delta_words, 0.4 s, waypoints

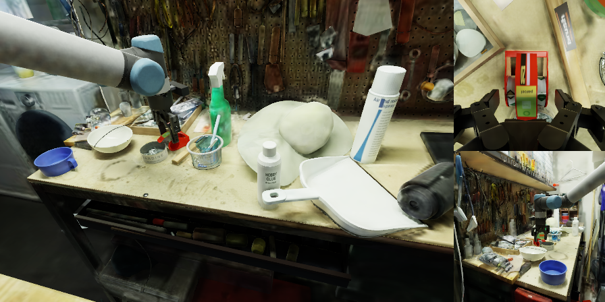R -221 395 711, 1 100 0, 65 0 -76, 72. Camera 443, -4 55 83, 100 7 0

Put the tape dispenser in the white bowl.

R down 1 close 40
